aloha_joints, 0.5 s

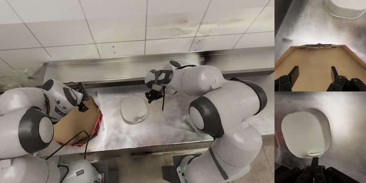R joints 12 18 5 -135 37 141 -20, 429 -108 174, -21 35 -91, 5 -93 -37, 1. L joints 20 9 -15 -149 -30 158 100, 440 324 178, 6 -23 -97, -93 -37 3, 68. Camera 28 1 1213, 42 -3 -91, -8 -100 -1
[0.346, 0.165, -0.259, -2.607, -0.522, 2.759, 1.740, 0.77, 0.212, 0.311, 0.083, -2.365, 0.640, 2.463, -0.354, 0.01]

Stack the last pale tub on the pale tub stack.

[0.287, 0.152, -0.415, -2.663, -0.738, 2.829, 1.866, 0.87, 0.201, 0.401, 0.074, -2.295, 0.618, 2.460, -0.412, 0.00]
